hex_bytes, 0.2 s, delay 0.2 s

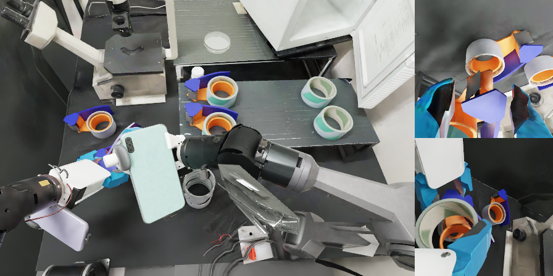R -142 498 214, -75 61 26, -22 -60 77, 94. L -213 583 219, 15 83 53, -89 -11 43, 57. Camera 714, 6 88 47, 100 -7 0

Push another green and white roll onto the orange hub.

7C27E28418147D17E98C9800800800800800800D31
